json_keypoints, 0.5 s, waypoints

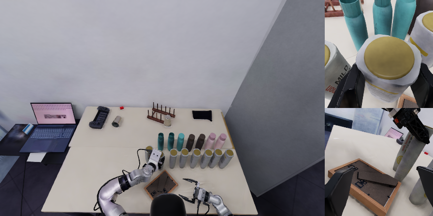R 209 -91 134, 38 93 0, 88 -36 32, 75. L 375 26 166, 78 -42 -46, -49 -87 -2, 44. Camera -43 44 1009, 69 -4 -72, -4 -100 2
{"right": {"points": [164.1, -201.8, 133.3, 167.3, -73.5, 118.8, 251.0, -107.5, 149.0]}, "left": {"points": [281.2, 77.2, 221.8, 359.0, -1.6, 165.7, 390.2, 54.4, 166.8]}}

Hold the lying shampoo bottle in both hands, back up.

{"right": {"points": [163.9, -202.0, 116.2, 174.5, -77.1, 85.1, 242.8, -104.3, 146.5]}, "left": {"points": [268.0, 81.2, 255.7, 360.7, 10.8, 221.8, 377.2, 41.9, 220.4]}}
